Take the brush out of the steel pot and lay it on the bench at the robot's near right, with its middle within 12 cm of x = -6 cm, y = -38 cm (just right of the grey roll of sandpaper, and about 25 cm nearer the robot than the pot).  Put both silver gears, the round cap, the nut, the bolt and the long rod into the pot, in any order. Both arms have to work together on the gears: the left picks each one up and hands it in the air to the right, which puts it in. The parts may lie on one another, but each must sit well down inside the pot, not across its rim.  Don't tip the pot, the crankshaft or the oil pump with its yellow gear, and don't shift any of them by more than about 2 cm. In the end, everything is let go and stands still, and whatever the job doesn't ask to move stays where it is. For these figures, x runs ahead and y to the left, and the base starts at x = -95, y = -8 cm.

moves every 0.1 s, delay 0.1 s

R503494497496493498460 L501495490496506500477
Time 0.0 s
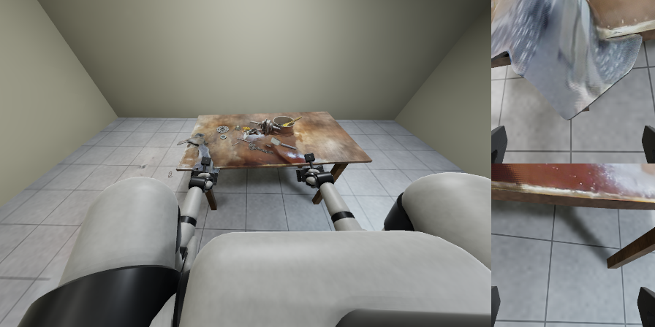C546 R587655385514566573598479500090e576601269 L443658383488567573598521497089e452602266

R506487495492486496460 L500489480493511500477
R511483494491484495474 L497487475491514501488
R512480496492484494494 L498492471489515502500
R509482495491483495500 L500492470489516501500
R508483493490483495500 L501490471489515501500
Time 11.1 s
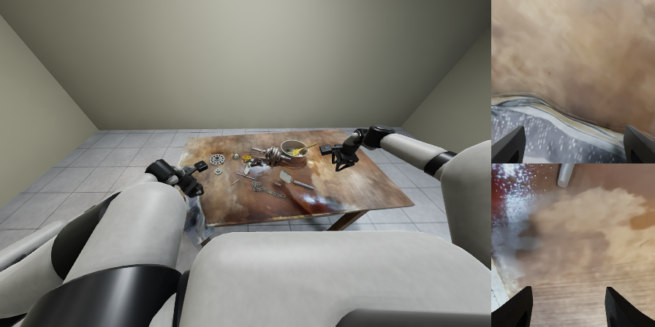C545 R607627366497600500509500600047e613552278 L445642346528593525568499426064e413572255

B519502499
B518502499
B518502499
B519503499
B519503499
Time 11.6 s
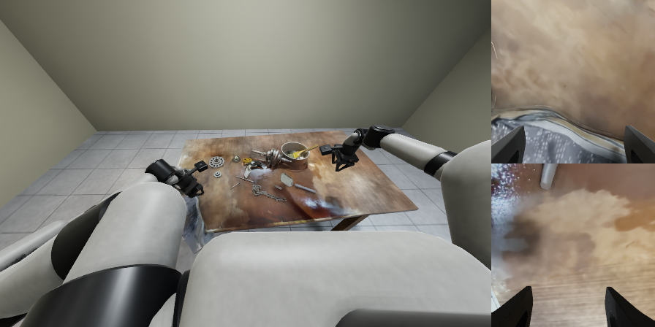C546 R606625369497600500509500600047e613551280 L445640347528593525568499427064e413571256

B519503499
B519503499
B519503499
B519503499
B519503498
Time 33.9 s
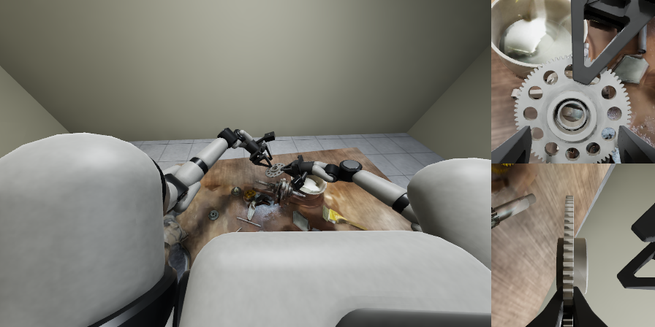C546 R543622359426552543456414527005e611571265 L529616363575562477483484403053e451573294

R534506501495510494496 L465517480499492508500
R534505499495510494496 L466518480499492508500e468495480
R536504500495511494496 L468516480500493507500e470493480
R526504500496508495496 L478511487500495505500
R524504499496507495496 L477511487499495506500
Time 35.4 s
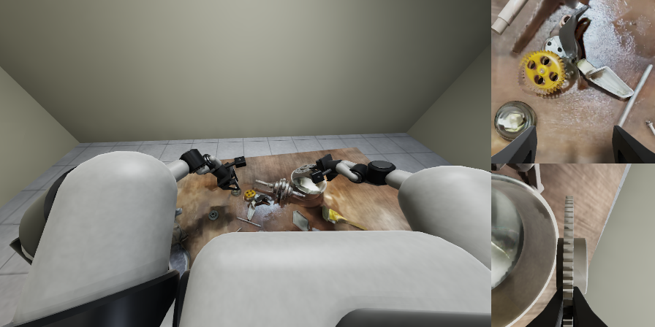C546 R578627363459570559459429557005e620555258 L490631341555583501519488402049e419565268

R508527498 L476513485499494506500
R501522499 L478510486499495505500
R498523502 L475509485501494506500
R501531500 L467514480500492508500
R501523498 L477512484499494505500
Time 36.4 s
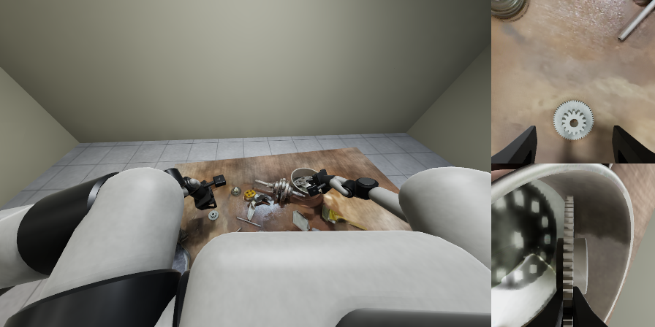C546 R581649362460571558460430558005e613572260 L465641326536593512541496409049e410553256

R498505499 L486505491500497503500
R499503499 L485504496501497503500
R501504499 L488504495500497503500
R501504499 L491504494500498502500
R500503498 L493504494500498502500
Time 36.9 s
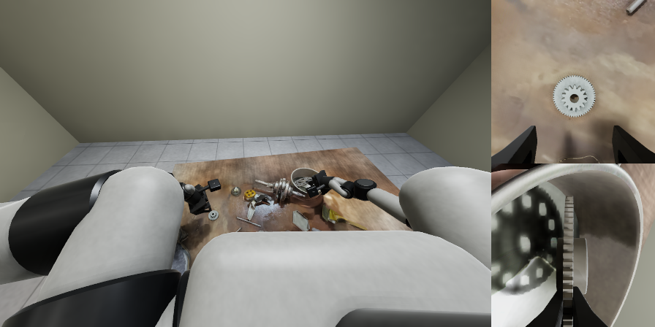C546 R581651362460571558460429559005e612573260 L459643323531594514545499411049e409547255

R500503498 L493504493
R500503498 L494504493499498501500
R500504498 L494504494
R500503499499500500530 L497503495e501493502
R500501500500500500530 L499502496e501494502
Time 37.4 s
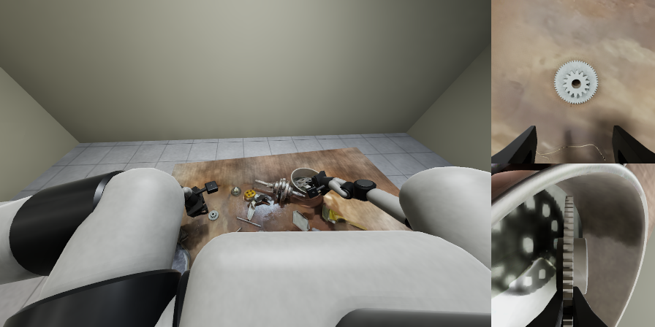C546 R581652362460571558460430558009e612574260 L456645321529595514547499412049e408545255

R501501499500500499521 L498498503
R501504497 L500496507
R501504497 L501499502
R501503498
R502502498
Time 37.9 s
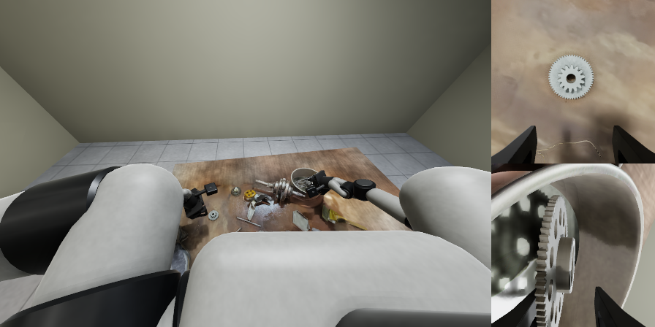C546 R581651362460571558460429558033e612574260 L456645320528595514547499412049e408544255

R501502498
hold
hold
hold
R504492494 L503511503
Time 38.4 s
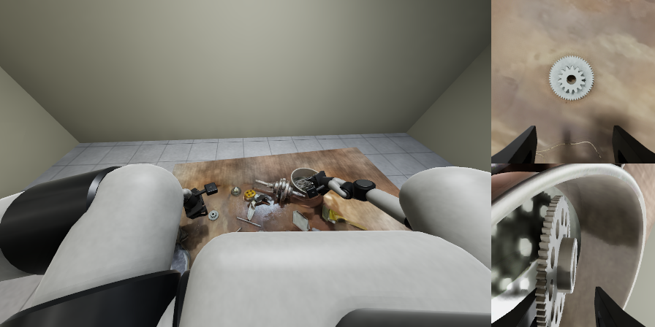C546 R581652362460571558460429558033e612573260 L456645320528595514547499412049e409545255

R508485488 L507522505
R511476488 L511531505
R512470492 L512535504
R508475497 L508526502
R504476497 L506517500
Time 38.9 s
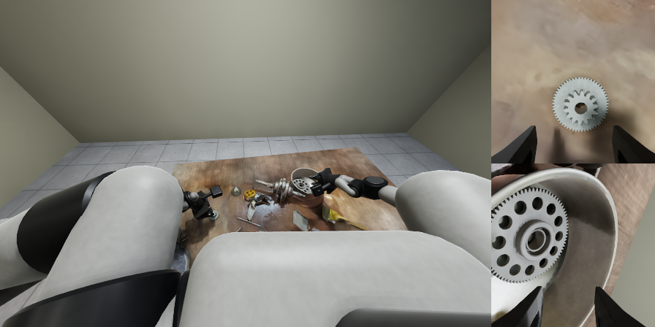C546 R582641359459570558459429558034e618563257 L460657324529594516548500412049e412557256

R498471495 L503514500
R495466494 L503515500
R501480496 L503510497
R498489495493502503537 L501510496
R492491492486503508537 L500512497
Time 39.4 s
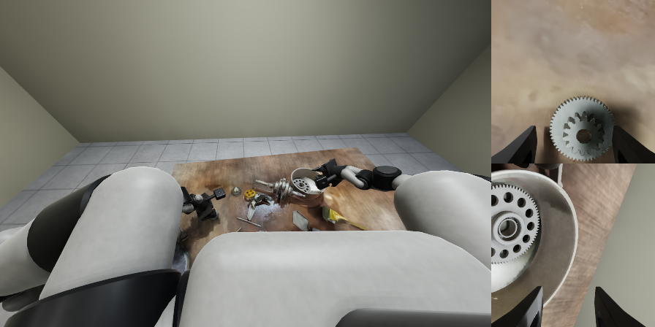C546 R581627358459571558460429558041e622550257 L461662326529594517548501412049e414564257

R488492488483503509523 L501512496
R486489492485503509500 L502508496
R484492490484503509500 L501504496499501501460
R481496487483503510500 L500503496499500501460
R480495487484503510500 L501502497499500500475
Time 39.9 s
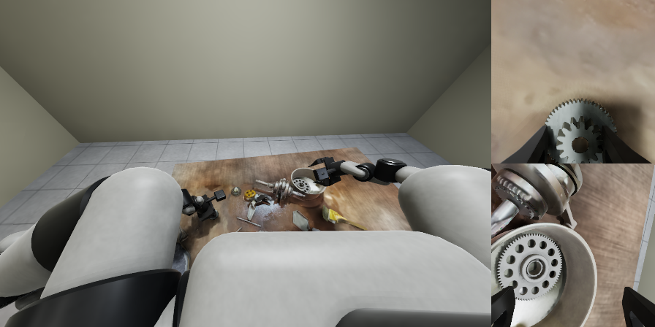C546 R574624352450578539475445579070e622547258 L461665326528595516548501412031e415566257

R480494489485503510500 L500502496499500500483
R479494489484503510500 L500502496499500501483
R479495489484503510500 L499503496499501501483
R479495489484503511500 L500487497497499496490
R479495488484503511500 L500472498495497491490
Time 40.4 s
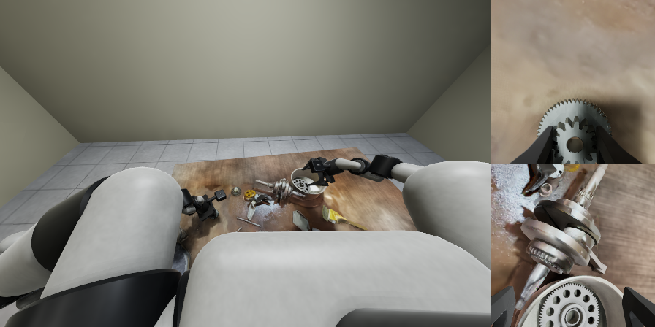C546 R564622346438576520488467594070e622547259 L462665325529594515548499412027e415566257

R481495489485503509500 L502462501494495489490
R483495490486503508500 L504459508496495489490
R486495493490502507500 L506467505497497491490
R486496493490502507500 L509473503496497491490
R487498493489502506500 L513476504495496489490
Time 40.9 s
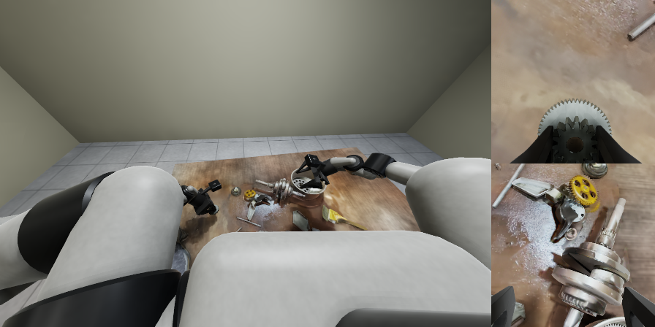C546 R555619341428570506497489599070e621549261 L464651325544589509554482418027e411556257

R488497494491502506500 L514476506497497490490
R492497496494501504500 L508482505499498494490
R497499498497501502500 L507485503498499495490
L508486504498499495490
L507486505499499495490
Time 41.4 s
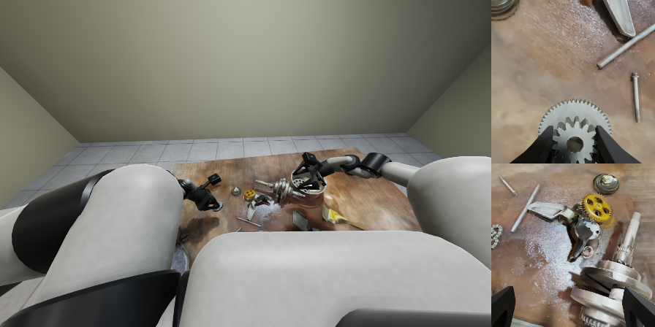C546 R552618338424565500499499600070e620550261 L469643325556583506555469422027e410554257

L506488504499499496490
L506490502499499496490
L505489503499499497490
L505489503499499497490
L505489503499500497490
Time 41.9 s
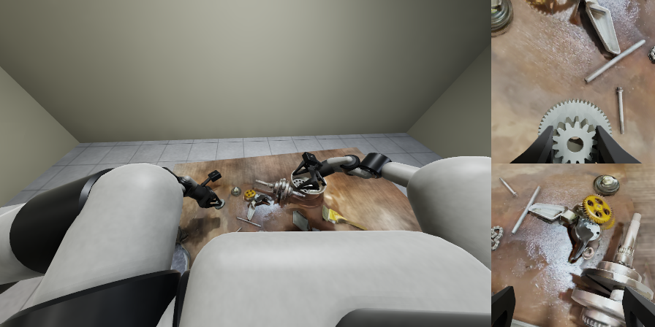C546 R551618338424565500500500600070e620550261 L472640326560579506555464425027e410553258

L503492502
L502495502
L501496502
L501495502
L501495502
L501495502
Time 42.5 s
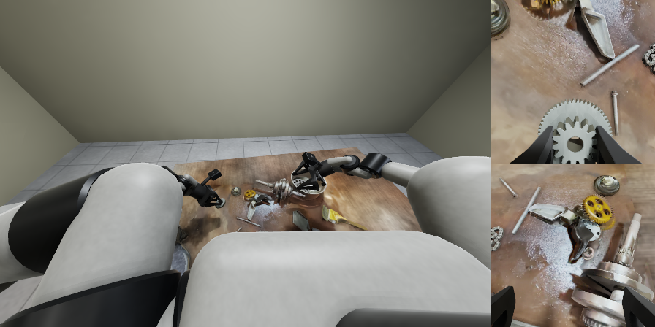C546 R551618338424565500500500600070e620550261 L473638326562579505554462425027e410553258

L501496501
L501498500
hold
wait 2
L513498502497497493490
L525496504494494487490
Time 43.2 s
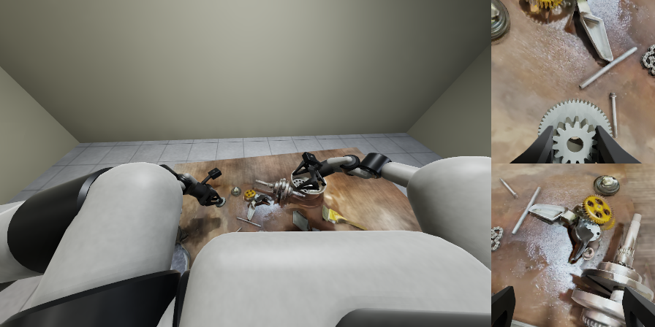C546 R551618338424565500500500600070e620550261 L474637327563577505554461425027e411553258

L532497505493493484490
L533498504492493484490
L534498504491493483490
L534497505492493483490
L533497505492493483490
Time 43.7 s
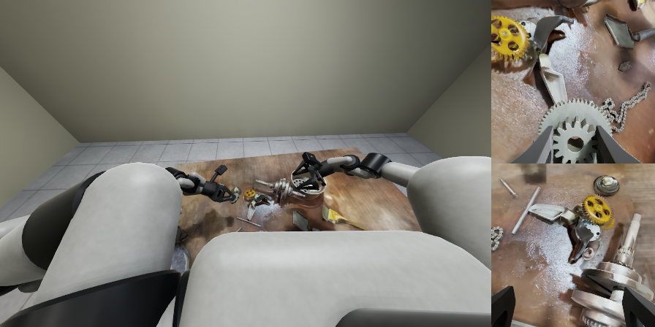C546 R551618338424565500500500600070e620550261 L489634330582558505548438438027e415563260

L534497504491493483490
L534497504491493483490
L534497505492493483490
L533497505492493484490
L534497505492493483490
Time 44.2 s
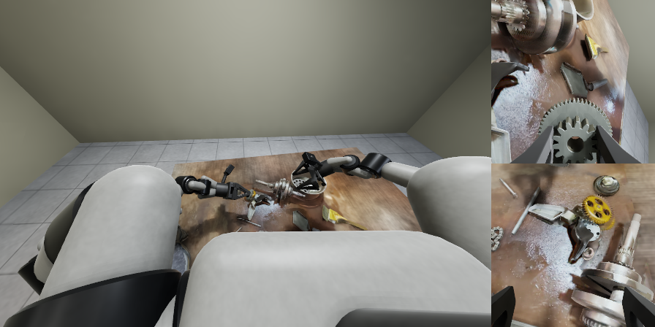C546 R551618338424565500500500600070e620550261 L505632333594532509533418453027e422576261

L534496506492493483490
L534497505492492483490
L534496505492492483490
L534497505492493483490
L521499503495495490490
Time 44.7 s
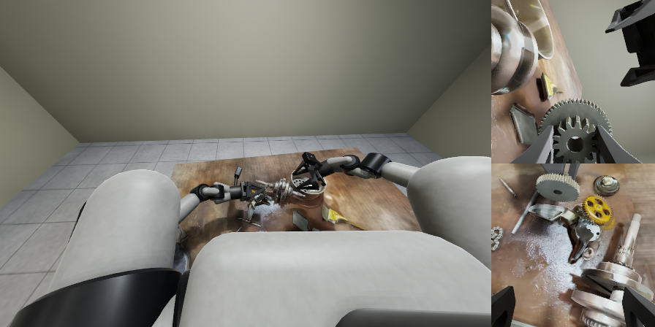C546 R551618338424565500500500600070e620550261 L521629336598506519512406468027e432588261

L520498501495496491490e518516495
L520498503495496490490
L522497503495496489490
L514500500496497494490
L512500499497498495490
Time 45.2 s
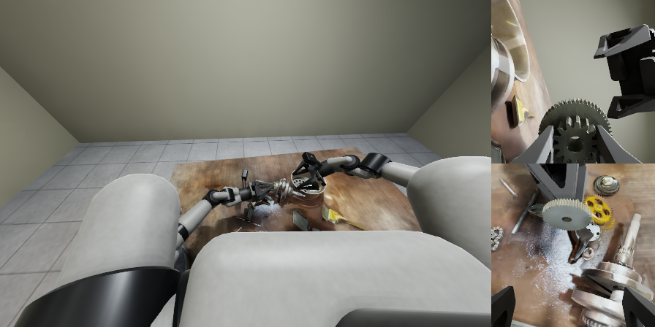C546 R551618338424565500500500600070e620550261 L530628338596492526498403476027e441595260

L512501500497497495490
L512500501497497495490
L511501499497498495490
L509502500497498496490
L510500500498498495490
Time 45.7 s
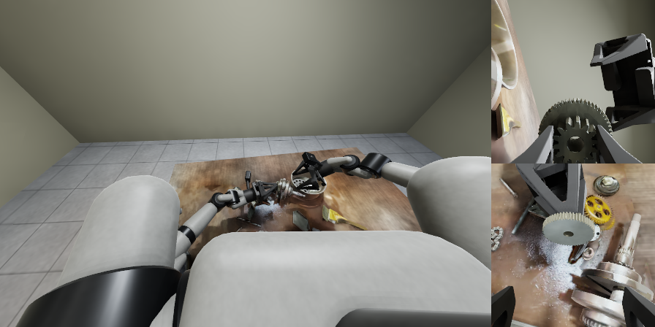C546 R551618338424565500500500600070e620550261 L534627339595485529491402480027e445598259

L510500500498498495490
L508500499498498497490
L505501499
L503502499
L503501499
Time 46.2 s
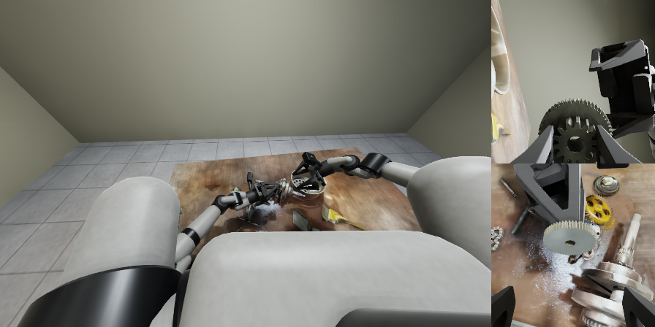C546 R551618338424565500500500600070e620550261 L537627339593481532487403482027e447599259

L503502499
L503501499
L502501499
L501502499
hold
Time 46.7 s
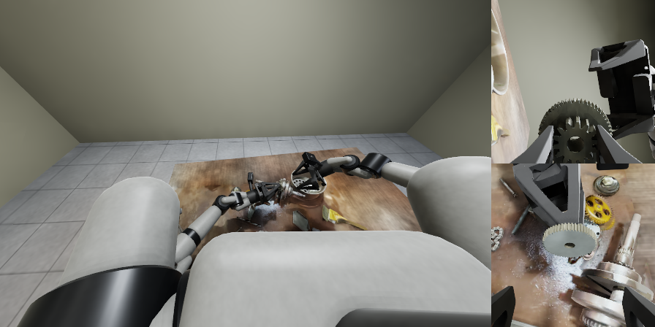C546 R551618338424565500500500600070e620551261 L537627339593481532486403482027e447599259

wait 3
R491505500
R483510500
R479513500
R481510500
R484508500
R489506500
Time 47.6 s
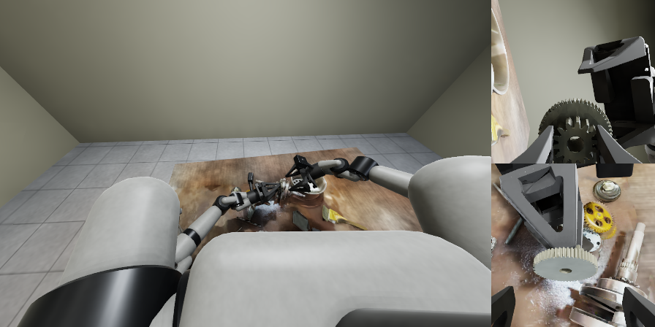C546 R544623339424565500500500600070e618556263 L537627339593481532486403482027e448599259

R492505500
R494506500
R494507500
R494506499
R495506500
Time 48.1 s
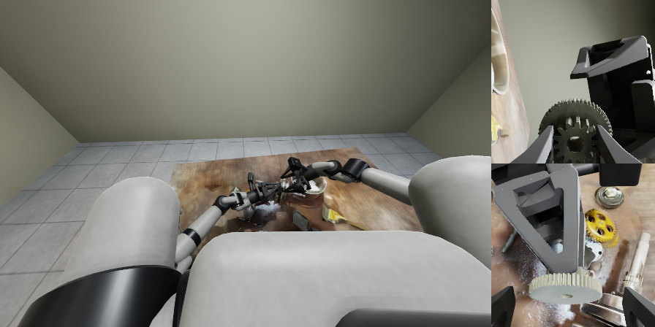C546 R539625339423564500499499600070e616560264 L537627339593481532486403482027e448599259

R497506500
R497505500
R499504500500500499465
R501503500500500499465
R502502500500500499480
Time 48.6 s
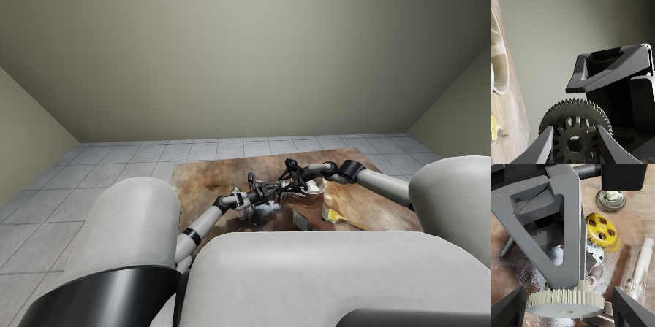C546 R537626338423564500499499600052e615562264 L537627339593481532486403482027e448599259

R503502501500500499488
R503502501500500499488
R502502501500500499488
R502502500
R502501500
R502501500
R502501500
R502501500
R502501500
hold
L500499500500501500519
L500499500500501500519
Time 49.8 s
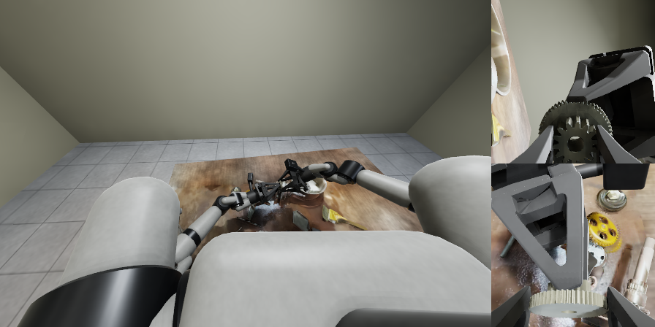C546 R537627338423564500499499600049e615562264 L537628339593481532487403482029e448599259

L500500500500500500515
R496496499
R497496500
R497497500
R498497500
R498498500 L487502496
R498498500 L474504492
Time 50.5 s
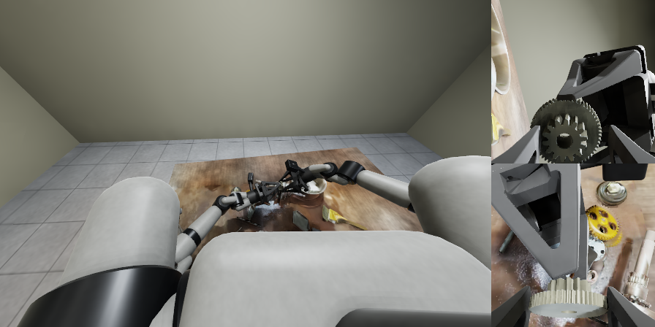C546 R538628339424565500500500600049e615562264 L537627339593481532486403482044e447599258

R509500505500501497490 L463506493500499502500
R521503510499502493490 L460506496500499505500
R527503513499502491490 L463502498501499504500
R533503516500502489490 L463500501502499505500
R535503516500502488490 L463500502502499507500
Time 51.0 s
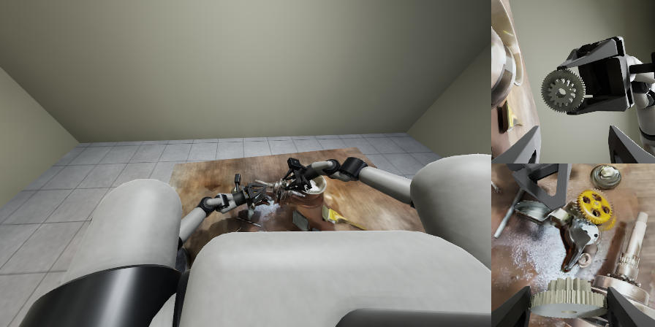C546 R544628342429570501501500600049e616561265 L521629337593485533492402480044e437595255

R536503517499502487490 L463498503502499507500
R524501512499501492490 L477499502501499504500
R523501512500501492490 L477499501501499505500
R528503513499502490490 L471497503501499506500
R534504517499503488490 L461498506502498508500e484487495
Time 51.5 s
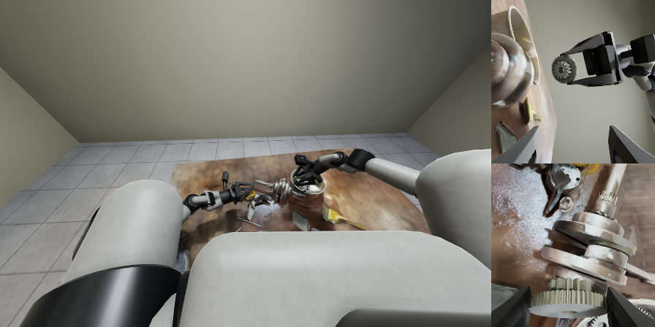C546 R559630348443582502504501600049e616557267 L507628339594493534502403477044e429589253

R521501512500501493490 L475499503501499505500e491493496
R519500512500501493490 L479500500501500504500
R526502514499502490490 L474501499501500505500
R534502518499503488490 L463499504502499508500
R521501511499501493490 L475498503501499506500
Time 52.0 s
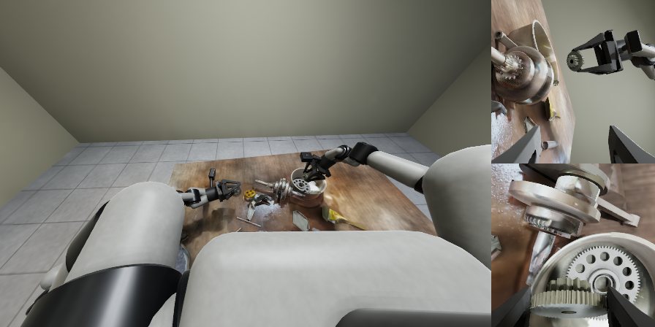C546 R573632355458591503508500600049e615556270 L492628341593502537513404474044e423584251

R516503509499501493490 L478496502501499505500
R522507511499502490490 L471496504502499506500
R527506515499503488490 L461497506503498508500
R521516510499502490490 L461498505502498508500
R512526508499501493490 L462498505502498507500
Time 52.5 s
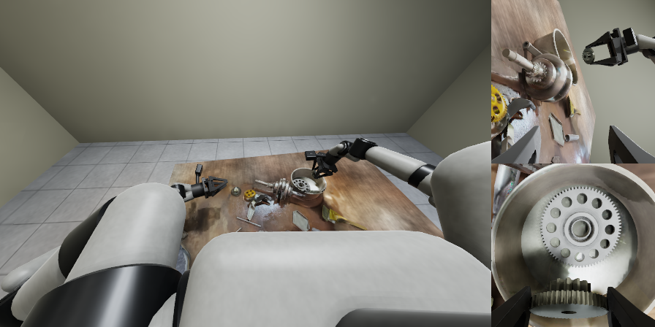C546 R586635362474597504511499599049e612557274 L478626343592511539524407471044e418577251

R508532505499501494490 L462499505502498507500
R502531502499500496490 L461499506503498508500
R498529501 L461498506503498508500
R497529501 L461499505503498509500
R498527500 L462499504502498509500
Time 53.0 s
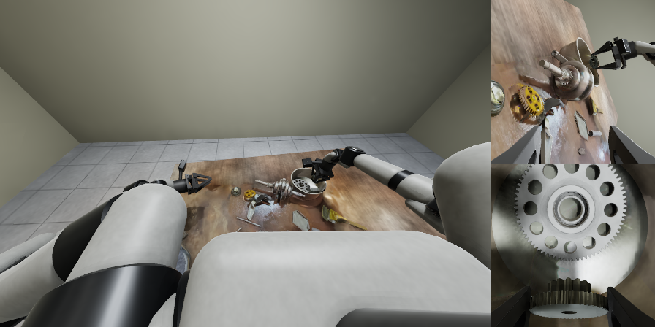C546 R589649363482598502512500599049e606564278 L460624346588520542535412468044e413569251

R498522501 L464499504502498508500e496492498
R498517502 L468499504502499507500e497495499
R499512503 L476500502501499505500
R500506503 L482501500500499504500
R500504502 L483499501501500504500
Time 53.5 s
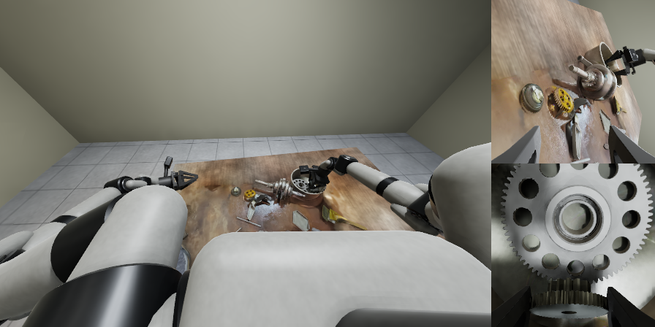C546 R588659362481598501512501599049e602569280 L445623348584528546545418466044e411565250

R501502502 L484499501501500504500
R500502502 L487499502501500503500
R501502502 L489497503
R500501502 L489498503501499502500
R501501502 L491498502501499502500
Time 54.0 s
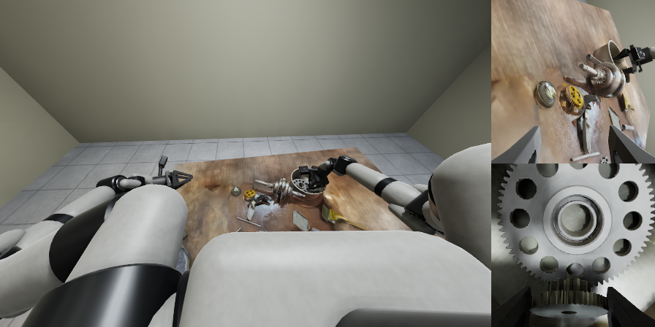C546 R589660363481598501512501599048e602570280 L440624348583531546549419466044e411564251

R500501502 L491498501501499503500
R500502501 L490498502
R500501501500501499514 L494499501
R500500501500501499509 L496499501
R500501500500500500505 L497499501
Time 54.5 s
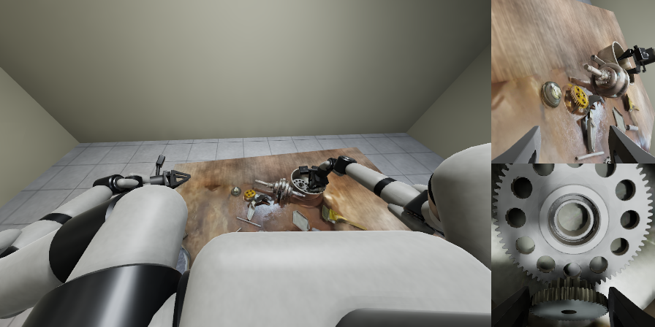C546 R589660363482598502512500599054e601570280 L437623348582532547551421466044e411563251

L497499501
L498499501
L497499501
L498499501
L498499501
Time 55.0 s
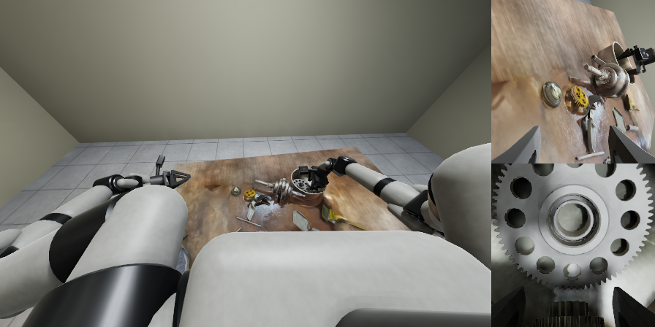C546 R589660363482598502512500599057e602570280 L437624348582532547551421466044e411563251

hold
hold
R500485500
R499470500
R501451500
R504443498499502499500
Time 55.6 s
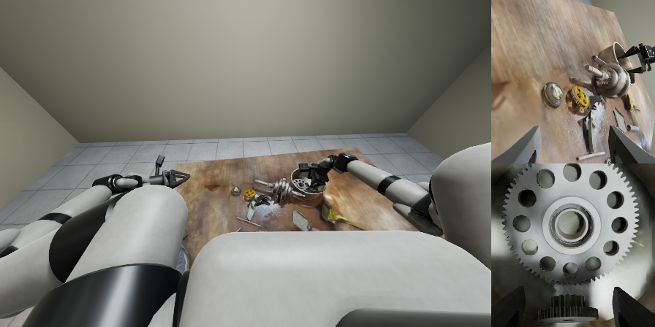C546 R587653364481598503512499599057e604567279 L437623349582533547551421466044e410563251

R493459490499503499482
R480479482499502500482
R471494474498502501492
R483499482
R485499486
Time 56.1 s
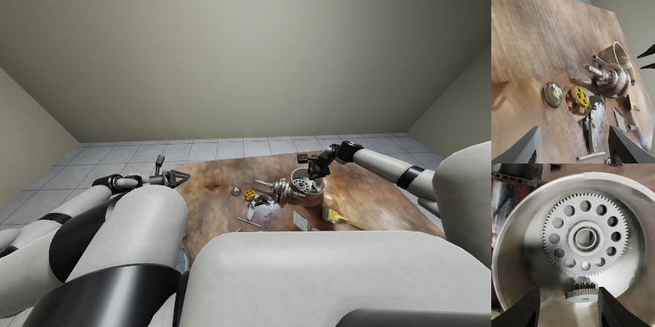C546 R578637359481598504516499599037e611559275 L437623349582533547551421466044e410563251

R480499484500502500500
R468499479500502502500
R478502483
R481502484
R478500482499503500500
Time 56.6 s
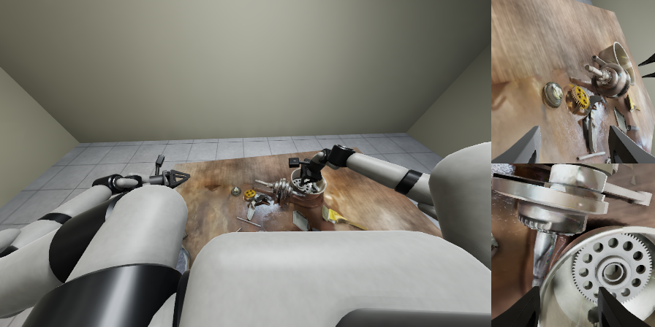C546 R568637352480598506519498598037e612559273 L437623349582533547551421466044e410563251

R467499478
R477501484
R477500485499501501500
R473499483500503501500
R464499478
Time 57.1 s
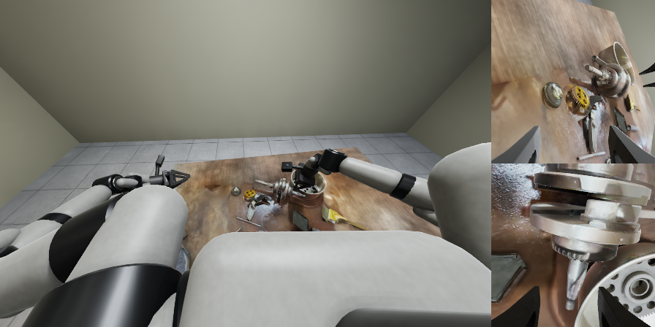C546 R557636345481598506523498597038e611561273 L437623349582533547551421466044e410563251

R475500484
R479499487500501501500
R475498485501503500500
R464499478500501502500
R474501484
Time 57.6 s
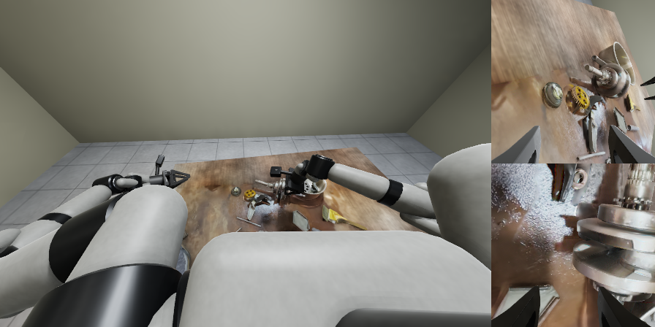C546 R544636337480598507526498597038e608566274 L437623349582533547551421466044e410563251

R479499488500501501500
R474498485500503500500
R463497478
R474498485
R478498488500501502500
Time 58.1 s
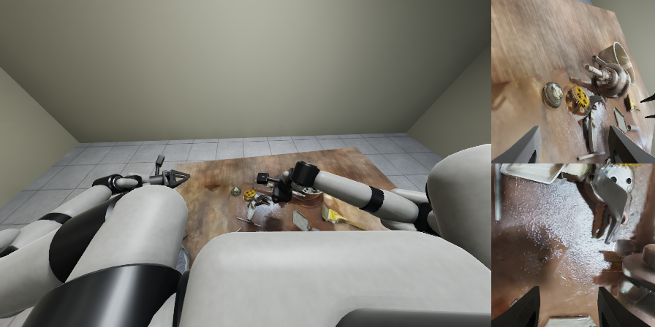C546 R530636328478597507528499596038e602573275 L437623349582533547551421466044e410563251

R474498485501503501500
R464498477e480516505
R473498483e487508505
R478500487499501502500
R478502489500503501500
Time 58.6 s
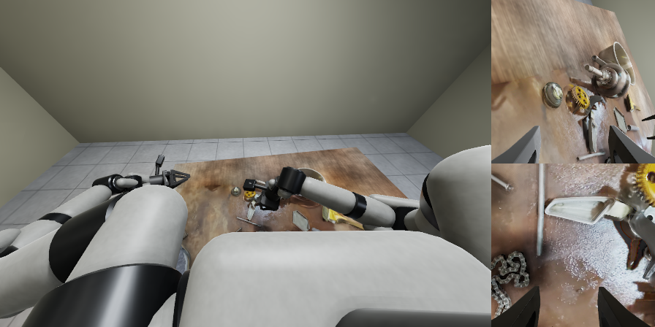C546 R518636321477597508530499595038e594579277 L437623349582533547551421466044e410563251

R473504484
R477505484499501501500
R487502490
R494506494
R497510498
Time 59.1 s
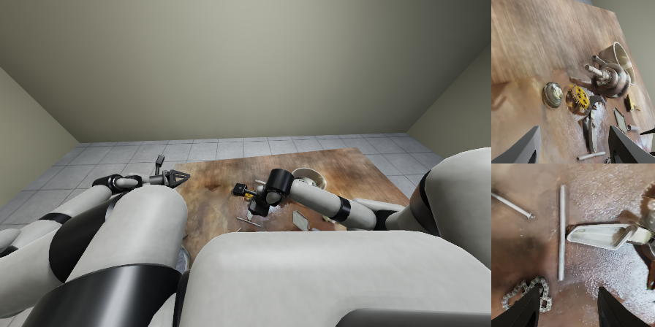C546 R509637316476597510533499594038e588584277 L437623349582533547551421466044e410563251

R496511497
R495508497
R495507497
R496507497
R496507496
